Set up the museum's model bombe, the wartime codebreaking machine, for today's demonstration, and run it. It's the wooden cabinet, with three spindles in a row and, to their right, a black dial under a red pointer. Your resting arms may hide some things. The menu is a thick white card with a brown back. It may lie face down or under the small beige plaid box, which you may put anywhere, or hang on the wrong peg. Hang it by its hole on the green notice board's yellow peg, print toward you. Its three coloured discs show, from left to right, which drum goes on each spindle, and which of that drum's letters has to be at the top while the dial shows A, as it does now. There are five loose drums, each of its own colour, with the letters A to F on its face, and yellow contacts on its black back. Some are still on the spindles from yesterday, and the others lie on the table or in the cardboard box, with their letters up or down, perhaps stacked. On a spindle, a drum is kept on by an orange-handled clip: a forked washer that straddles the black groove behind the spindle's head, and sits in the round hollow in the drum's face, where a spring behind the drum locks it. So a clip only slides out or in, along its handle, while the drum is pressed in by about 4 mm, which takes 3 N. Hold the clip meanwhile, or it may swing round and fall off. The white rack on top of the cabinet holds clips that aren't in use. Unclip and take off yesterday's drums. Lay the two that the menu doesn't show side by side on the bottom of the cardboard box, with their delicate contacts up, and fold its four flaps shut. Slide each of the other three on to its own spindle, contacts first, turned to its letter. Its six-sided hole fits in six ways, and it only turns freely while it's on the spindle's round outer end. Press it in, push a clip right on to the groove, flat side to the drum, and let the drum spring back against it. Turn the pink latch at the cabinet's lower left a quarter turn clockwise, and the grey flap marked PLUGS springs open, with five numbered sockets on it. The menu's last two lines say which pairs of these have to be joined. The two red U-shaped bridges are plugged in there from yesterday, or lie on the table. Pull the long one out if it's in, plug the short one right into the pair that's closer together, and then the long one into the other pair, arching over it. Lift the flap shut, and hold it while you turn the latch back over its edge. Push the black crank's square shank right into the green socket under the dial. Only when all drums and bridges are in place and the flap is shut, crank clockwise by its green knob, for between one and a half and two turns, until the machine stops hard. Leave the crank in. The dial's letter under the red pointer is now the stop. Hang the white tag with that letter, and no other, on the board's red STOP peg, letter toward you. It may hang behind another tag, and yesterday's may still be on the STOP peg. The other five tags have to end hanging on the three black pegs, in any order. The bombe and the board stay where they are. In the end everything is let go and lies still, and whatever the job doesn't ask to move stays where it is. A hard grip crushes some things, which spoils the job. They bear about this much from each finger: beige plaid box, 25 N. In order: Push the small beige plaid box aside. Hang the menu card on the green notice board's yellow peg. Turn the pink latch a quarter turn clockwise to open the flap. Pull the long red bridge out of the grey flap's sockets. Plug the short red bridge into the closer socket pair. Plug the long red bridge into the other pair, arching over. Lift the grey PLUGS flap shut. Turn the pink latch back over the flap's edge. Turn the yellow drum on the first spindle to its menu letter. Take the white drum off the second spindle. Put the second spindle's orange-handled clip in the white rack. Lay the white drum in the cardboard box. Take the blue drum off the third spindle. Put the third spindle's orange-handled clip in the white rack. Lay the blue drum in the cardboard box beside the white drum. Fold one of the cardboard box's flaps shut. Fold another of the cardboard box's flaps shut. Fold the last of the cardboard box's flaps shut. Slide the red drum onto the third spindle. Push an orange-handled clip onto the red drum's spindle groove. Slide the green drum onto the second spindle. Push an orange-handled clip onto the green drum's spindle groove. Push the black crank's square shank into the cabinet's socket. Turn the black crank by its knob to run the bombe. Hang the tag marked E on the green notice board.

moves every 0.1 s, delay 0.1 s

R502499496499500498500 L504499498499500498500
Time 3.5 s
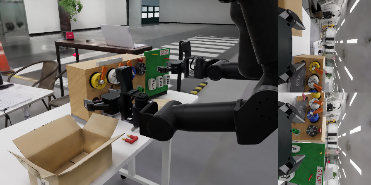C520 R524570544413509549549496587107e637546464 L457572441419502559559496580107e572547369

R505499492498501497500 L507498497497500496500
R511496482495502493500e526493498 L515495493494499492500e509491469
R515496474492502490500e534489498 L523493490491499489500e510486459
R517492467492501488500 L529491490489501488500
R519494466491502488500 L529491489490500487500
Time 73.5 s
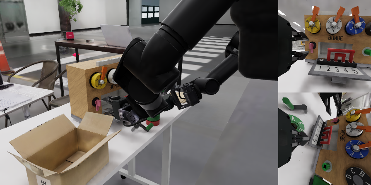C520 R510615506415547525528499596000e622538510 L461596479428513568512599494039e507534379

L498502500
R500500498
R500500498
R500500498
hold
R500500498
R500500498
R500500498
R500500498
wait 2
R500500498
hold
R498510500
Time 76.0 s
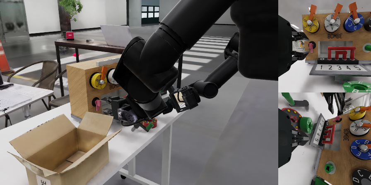C520 R509620507415547523526500597000e620539509 L461596479428513568509599491039e507533381

R507492504499489498500
R507493504500490498500
R503494502500494500500
R500497502
R499498501
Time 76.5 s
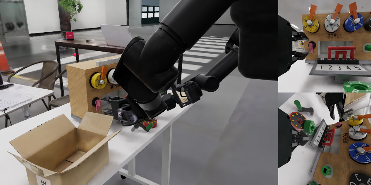C520 R512617507414549510512501599000e623535515 L461596479428513568509599491039e507533381

R499499501
R499498501
R499498501
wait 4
R498507503501501499500
R497514506
R493512508
R490508510501500499500
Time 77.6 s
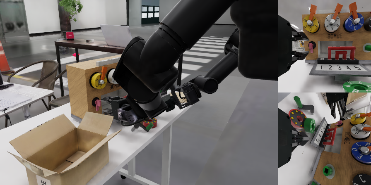C520 R511620509414550511512500599000e621536514 L461596479428513568509599491039e507533381

R486500513
R485496512
R489486509
R490474508
R489467510
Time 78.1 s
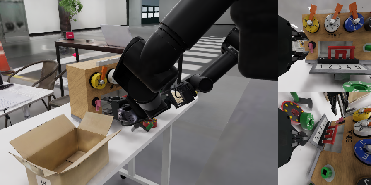C520 R507620512415552510511499599000e618535515 L461596479428513568509599491039e507533381

R487465512 L499500501
R484467515 L497500503
R482469517 L496500505
R480471518 L494500508
R479473519e495495505 L492500510
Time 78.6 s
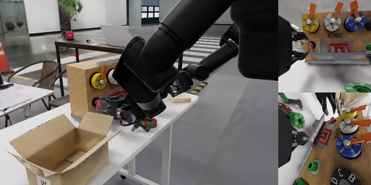C520 R502607516415552510511499599000e619530521 L459597480428513569509599490039e507533382

R478477520e493497503 L490500510
R480482519 L491500509
R484487515 L493500507
R487490513 L494499507501500500500
R488492511 L494500508
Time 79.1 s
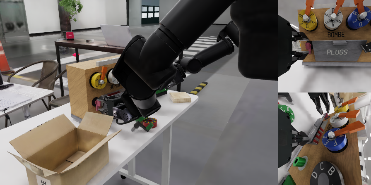C520 R495600523415551510512499599000e616529523 L455597484428513569508599490039e507533386

R490494509 L494500506
R492495508 L497499504
R492495507 L498499502
R492495508 L499500502
R493496506
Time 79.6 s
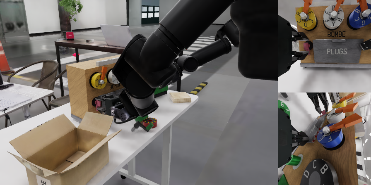C520 R491599526414551511512499599000e613528523 L454597486428512569508599491039e507533388

R494496506 L500500501501500499492
R494497506 L500499501501500499492
R495497504 L499499500500500500484
R497497503 L499500500500500500484
R497497503 L500500500500500500484
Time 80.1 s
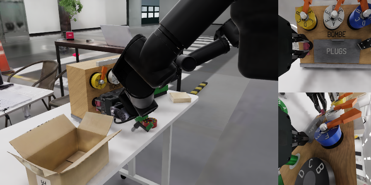C520 R490599527414551511512499599000e612528523 L453597487429512569509599491028e507533389

R497497503 L500499500501500500484
R497497503 L500499500501500500492
R497497503 L500499500500500500492
R498497503 L500499500500500500492
R498497503
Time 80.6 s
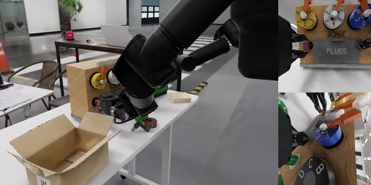C520 R489599527414551511512499599000e612528523 L453597486429512569509599491028e507533388

R497497503
R497497503
R498497503 L500499500511498490490
R498497503 L500499500522496479490
R498497503 L500499500525496476490
R498497503 L500499500525496476490
R498497503 L500499500526495476490
R498497503 L500499500526495476490
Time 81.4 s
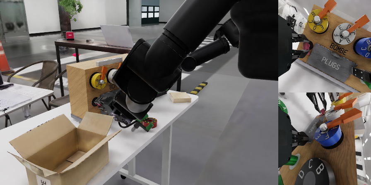C520 R489599527414551511512499599000e612528523 L453597486429513569544585530028e510536386

R498497503 L500499500525495475490
R498497503 L500499500525495475490
R498497503 L500499500526495476490e522513508
R498497503 L500499500526495476490e524513511
R498497503 L499500499526495475490
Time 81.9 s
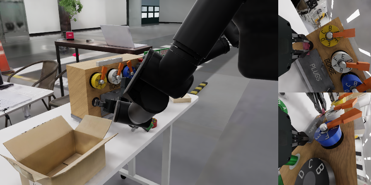C520 R489599527414551511512499599000e612528523 L453597486429513570569535563027e518540387

R498497503 L499500500526495476490
R498497503 L500500500514496486490
R498497503 L500500500503498496490
R498497503
R498497503
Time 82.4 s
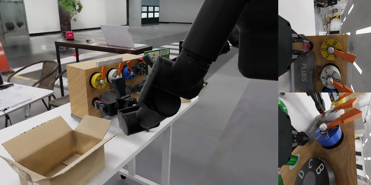C520 R489599527414551511512499599000e612528523 L453597486429513569569499572027e524543391

R498497503
R498497503
R498497503
R498497503
R498497503
R498497503
R498497503
R498497503
R498497503
R498497503500501501504 L500499499500500500514
R498497503 L500499499500500500512
R498497503 L501501499500500500509
R498497503 L502502499
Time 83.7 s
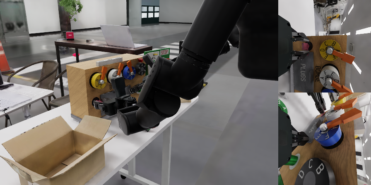C520 R489599527414551511512499599000e612528523 L453596486429512569569498572036e524543390

R510490502 L512500490
R522483500 L521497480
R528485498 L525493475497500498500
R527490495 L523488476495499496500
R516496496 L518476481494499493511
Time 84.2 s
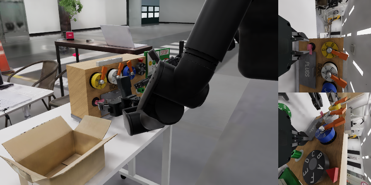C520 R497592527414549512513499599000e619525527 L460594479428516567568499573037e523543377

R507501497 L514472482491498490511
R503503497 L509473488494499493508
R503503498 L507472489493499493500
R502503498 L507472485489497490500
R502503498 L504471492494498494500
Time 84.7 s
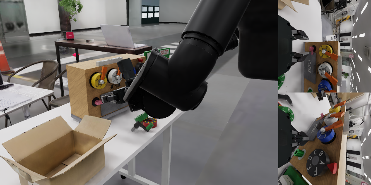C520 R499591527414549512513499599000e623524528 L466584470429539559564499577047e516535359

R502502499 L503470492494498494500
R501501499 L506472485489497489500
L502462485489497489500
L501463485489496489500
L501465485489496490500
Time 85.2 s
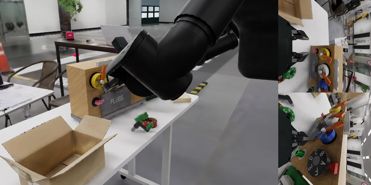C520 R499591527414550511513499599000e623524528 L469571462437563544559502581047e508527354

L500467486489496490500
L499470485489496489500
L498472485489496489500
L497477484488496490500
L496480484488496489500
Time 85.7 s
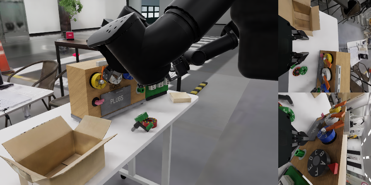C520 R499591527414550511513499599000e623524528 L472559453452585523554507584047e499519359

L493485482487495490500
L487487479486495492500
L487497479487496491500
L485504478487495490500
L485517480489496491500
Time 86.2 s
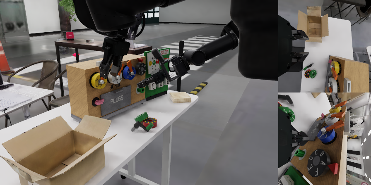C520 R499591527414550511513499599000e623524528 L472556443473596499550515585047e485496362

L483524484491497493500
L489527486492497493500e496494511
L490529490494498495500e496493511
L487530491496499497500
L487533491496498497500
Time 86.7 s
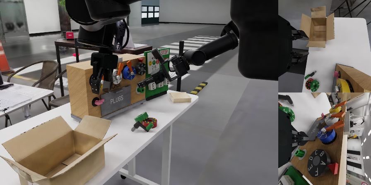C520 R499591527414550511513499599000e623524528 L465569436486598485548520585047e483493367

L493523494497499498500
L495524496
L492530496499500499500e499502512
L492535493e499503514
L491532493
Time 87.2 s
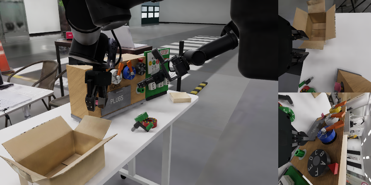C520 R499591527414550511513499599000e623524528 L461584433489598482547521585047e483496372

L494533493
L499525493499500499494
L501514495498500499494
L500506498499500500488
L501504499500500500488
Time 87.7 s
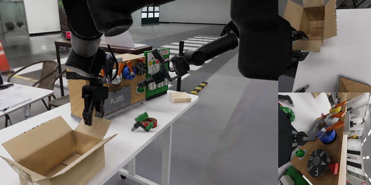C520 R499591527414550511513499599000e623524528 L458595431489597480547522585042e484499375

L503503499500501500488
L505503500500501500488
L509502501500502500488
L511501501500502500490
L512501501499502500494
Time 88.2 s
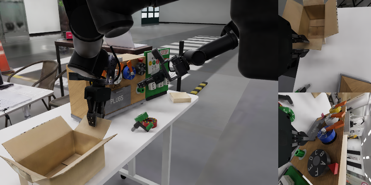C520 R499591527414550511513499599000e623524528 L461595432489598481549522585023e484499375

L512501501499503500500
L511502502
L509502501
L505501499
L503501499
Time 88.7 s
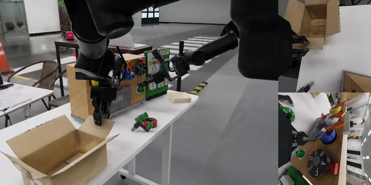C520 R499591527414550511513499599000e623524528 L465596433488597481551522583019e484500375

L501501498500501500529
L501501499500501500529
L501501499500500500520
L501501499500500500506
hold
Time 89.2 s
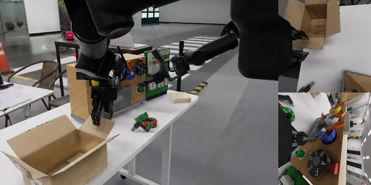C520 R499591527414550511513499599000e623524528 L465596433488597481551522583046e484500374

hold
hold
L501494501
L502488502
L501476505
L501470507
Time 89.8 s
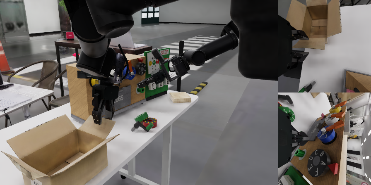C520 R499591527414550511513499599000e623524528 L467593432489597480552523582047e484499373

L499478507
L498481504
L499481502
L498481503e496485499
L498485502e496485501
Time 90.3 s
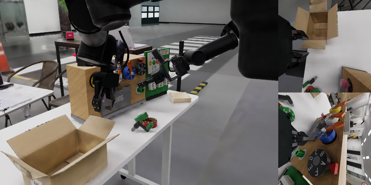C520 R499591527414550511513499599000e623524528 L467583434489597481552522583047e483495371

L497487501
L498489501
L499491501
L499491501
L499490501e497487502
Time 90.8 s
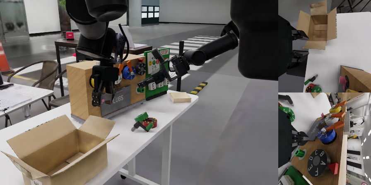C520 R499591527414550511513499599000e623524528 L467578434488597481552522583047e482491371

L498491501e497486503
L497493501
L499497502
L500499502
L500499502
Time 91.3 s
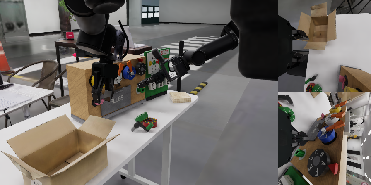C520 R499591527414550511513499599000e623524528 L467575434488597481552522583047e481487370

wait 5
L494507488503497495495
L489514476507493491495
L487513474505492493490
L489513474505493493490
L488515473507493491490
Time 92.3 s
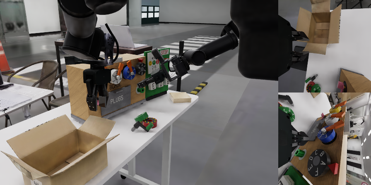C520 R499591527414550511513499599000e623524528 L464580428500599489547510588040e482488365

L487513473504493493490
L488513475504493493490
L489516473507492490490
L488514473505493493490
L492520479503495495490
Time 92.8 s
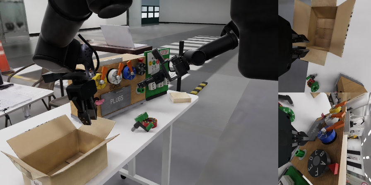C520 R499591527414550511513499599000e623524528 L458586416516599502536492593024e484490360

L497527485504496494490
L502535489501497496491
L507537495499499499493
L509528500499500499494
L508528499499500499495
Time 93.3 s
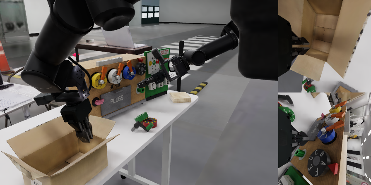C520 R499591527414550511513499599000e623524528 L458600412521597508530486594009e485496363

L506533500499500500495
L508527498e505519509
L508527499e506520509
L508532501
L511527501
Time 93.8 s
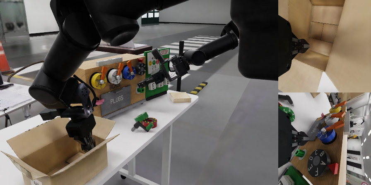C520 R499591527414550511513499599000e623524528 L460614412521598507530486594000e486503368

L510517500
L509508500
L510504500
L511501501
L511501501
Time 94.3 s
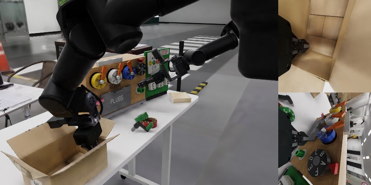C520 R499591527414550511513499599000e623524528 L464620413521598507530487594000e488507370

L511501501500499500500
L512501501
L511500500
L510500501
L504501499
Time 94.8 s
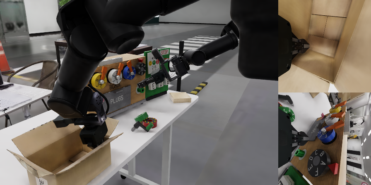C520 R499591526414550511513499599000e623524528 L469620415520598507529487595000e488507366

L499501498
L492496496
L486491496
L485475496
L487461497
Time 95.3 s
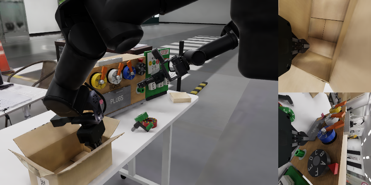C520 R499591526414550511513499599000e623524528 L466617413521597507529487595000e488505366

L488451498
L489449498
L490450498
L490453498e503486481
L492466499e503492487
